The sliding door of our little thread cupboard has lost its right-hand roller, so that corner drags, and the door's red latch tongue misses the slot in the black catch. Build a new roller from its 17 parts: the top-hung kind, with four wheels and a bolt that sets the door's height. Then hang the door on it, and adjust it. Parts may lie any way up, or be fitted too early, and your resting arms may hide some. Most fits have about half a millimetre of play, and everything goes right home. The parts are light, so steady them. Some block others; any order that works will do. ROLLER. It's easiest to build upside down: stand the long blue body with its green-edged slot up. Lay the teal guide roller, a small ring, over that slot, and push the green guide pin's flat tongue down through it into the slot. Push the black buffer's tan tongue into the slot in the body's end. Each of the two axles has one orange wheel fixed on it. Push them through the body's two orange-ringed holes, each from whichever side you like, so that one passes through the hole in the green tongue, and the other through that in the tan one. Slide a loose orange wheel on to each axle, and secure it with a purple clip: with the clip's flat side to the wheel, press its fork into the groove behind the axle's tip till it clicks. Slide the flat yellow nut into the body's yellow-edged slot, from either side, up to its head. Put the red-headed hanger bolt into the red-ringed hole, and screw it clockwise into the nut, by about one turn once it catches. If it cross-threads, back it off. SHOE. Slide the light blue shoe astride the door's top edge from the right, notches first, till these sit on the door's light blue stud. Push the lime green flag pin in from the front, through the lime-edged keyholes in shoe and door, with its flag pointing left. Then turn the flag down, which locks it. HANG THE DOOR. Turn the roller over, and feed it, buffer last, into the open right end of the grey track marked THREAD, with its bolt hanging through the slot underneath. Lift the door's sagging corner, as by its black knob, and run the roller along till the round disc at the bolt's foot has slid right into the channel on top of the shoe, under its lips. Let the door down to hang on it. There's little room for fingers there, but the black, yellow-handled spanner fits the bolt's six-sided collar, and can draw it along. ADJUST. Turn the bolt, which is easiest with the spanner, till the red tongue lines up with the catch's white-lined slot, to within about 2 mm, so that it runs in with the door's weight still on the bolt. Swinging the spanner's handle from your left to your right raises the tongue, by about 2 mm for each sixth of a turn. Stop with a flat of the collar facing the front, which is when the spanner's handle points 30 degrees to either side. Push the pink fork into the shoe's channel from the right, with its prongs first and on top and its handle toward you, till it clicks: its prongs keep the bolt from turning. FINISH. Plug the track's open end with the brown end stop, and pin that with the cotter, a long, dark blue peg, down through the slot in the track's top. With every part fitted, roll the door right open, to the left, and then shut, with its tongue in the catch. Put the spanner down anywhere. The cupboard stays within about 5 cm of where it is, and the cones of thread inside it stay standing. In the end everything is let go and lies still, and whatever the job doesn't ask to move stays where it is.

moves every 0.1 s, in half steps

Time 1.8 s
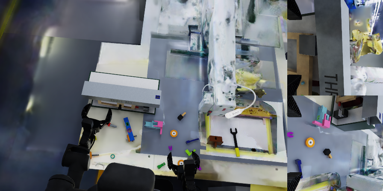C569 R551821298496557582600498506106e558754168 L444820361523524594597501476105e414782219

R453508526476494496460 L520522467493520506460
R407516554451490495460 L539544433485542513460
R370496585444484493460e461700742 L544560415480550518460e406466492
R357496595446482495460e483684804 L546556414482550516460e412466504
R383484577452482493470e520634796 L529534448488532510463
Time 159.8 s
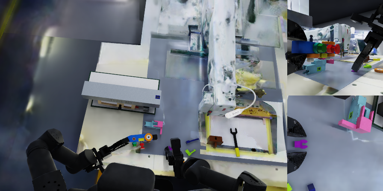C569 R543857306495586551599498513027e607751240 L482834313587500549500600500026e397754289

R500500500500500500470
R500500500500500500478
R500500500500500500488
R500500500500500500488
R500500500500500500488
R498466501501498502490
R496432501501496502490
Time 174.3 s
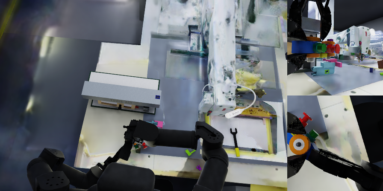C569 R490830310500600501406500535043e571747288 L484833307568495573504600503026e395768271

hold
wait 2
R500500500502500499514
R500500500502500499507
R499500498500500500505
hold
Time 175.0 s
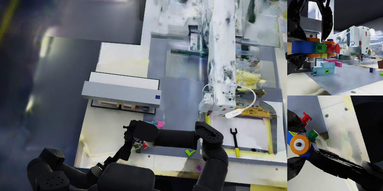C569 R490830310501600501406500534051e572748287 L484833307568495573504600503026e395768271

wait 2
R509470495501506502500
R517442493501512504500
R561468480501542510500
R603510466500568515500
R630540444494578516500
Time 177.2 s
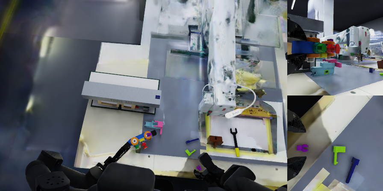C569 R581848277480594528581499559051e620712227 L484833307568495573504600503026e394768269

R535510484499518502500
R518504491
hold
R504500501
hold
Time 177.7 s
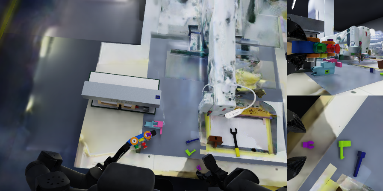C569 R584849275481594529584500555051e620711227 L484833307568495573504600503026e394768268

hold
hold
hold
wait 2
R497514505499500498480
R495524510498502499480
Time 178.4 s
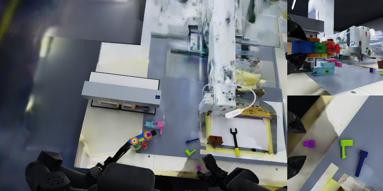C569 R584851275482594527584500554042e620713227 L484833307568495573504600503026e394769268

R491520513499502502484
R494514514501502502493
R497516511
R494516508
R496508507
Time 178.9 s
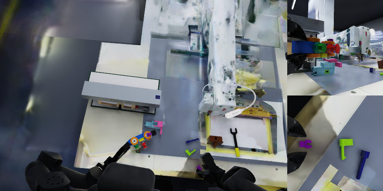C569 R583855277482595527585501553031e619719225 L484833307568495573504600503026e394769268

R496508507
R496510507
R496514507
R496512507
R496506507
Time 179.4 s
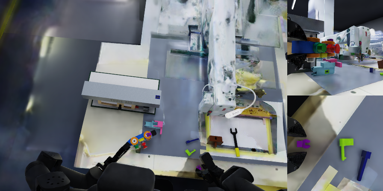C569 R583857277482595527585501553031e619722224 L484833307568495573504600503026e394769268

R497500505
hold
hold
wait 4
R498500501500500500470
R498500501500500500470
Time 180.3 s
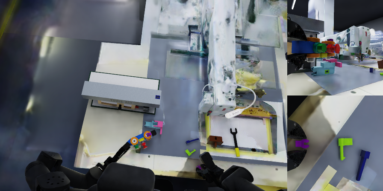C569 R583857278482594527585501553018e619723224 L484833307568495573504600503026e394769268

R499500498500498500478
R500500500500500500488
R499500498500500500488
R500500500500500500488
R496468501501498502490
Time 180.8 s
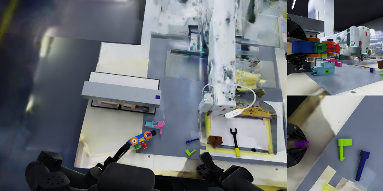C569 R582856278481594527584501554013e619722224 L484833307568495573504600503026e394769268

R490436503501496502490
R452428516503480510490
R408436528504464522490
R387442541505458526490
R388446547507456523490
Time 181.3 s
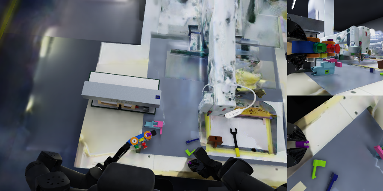C569 R564841283461590521567511573013e619717227 L484833307568495573504600503026e394769268

R381452549507452523490
R379454551508450521490
R379456556509448516490
R377458558510446512490
R376456562512444505490
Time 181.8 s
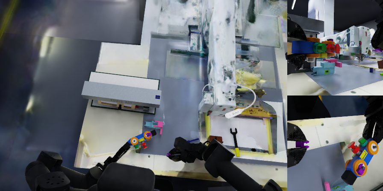C569 R535832293445583502523514596013e613740231 L484833307568495573504600503026e394769268

R378454560513440501490e436608581
R378456566515438494490e426590611
R381466570517440487490
R384484575520440476490
R391500577522442469490
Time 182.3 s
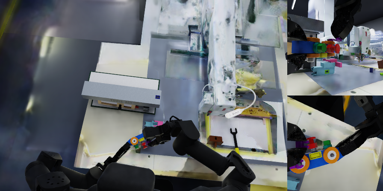C569 R507825310460591487471501596013e594758258 L484833307568495573504600503026e394769268

R411504544515462479490
R433502513507480490490
R474504497502494493490
R489502497
hold
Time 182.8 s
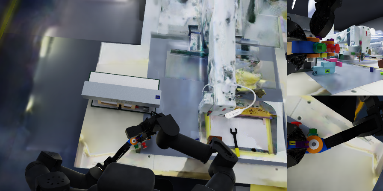C569 R496825313469594487458499591013e582759271 L484834307568495573504600503026e394769268

hold
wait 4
R497502497498500499505
R493500496495500495500
R488500495
R483500492
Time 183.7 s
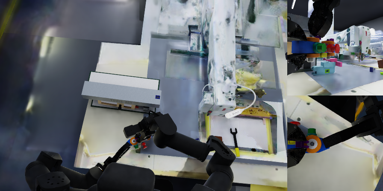C569 R494825313471595485459502591014e580759273 L483834307568495573504600503026e394769268

R485500492
R482500488
R487500489
R487500489
R483500490
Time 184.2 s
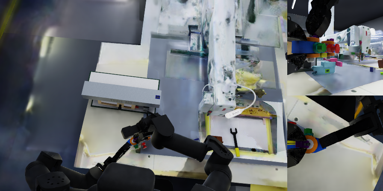C569 R492825312472595485459502591014e578760273 L483834307568496573503600503026e394769268

R483500490
R488500493
R495500495
R497500497
R499500498
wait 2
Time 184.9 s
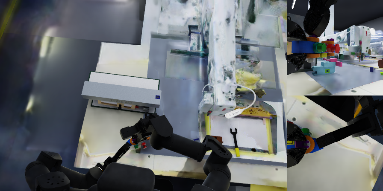C569 R491825311472595485458502591013e577760274 L483834307568496573503600503026e394769268

hold
hold
R499500498500500500514
R499500498500500500507
hold
L494508502
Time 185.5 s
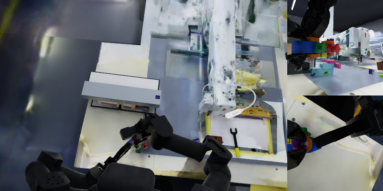C569 R491825311472595485458502591021e578760274 L484833307568494573505600504026e394769268

L494508502
L494506502
R508474506 L496504501
R515450510 L498504501
R533428528513504509500 L498470501525500514490
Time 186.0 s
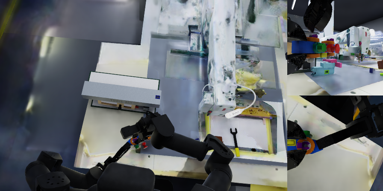C569 R492819312471595486458501591021e581758273 L484832308568494573502600507026e394769268

R546420537523506516500 L498436501549500527490
R575436537529506515500 L505446495539502520490
R593454536532504512500 L507474494519502509490
R604498528533502505500 L503486495512502505490
R602528521531498499500 L503484497512502505490
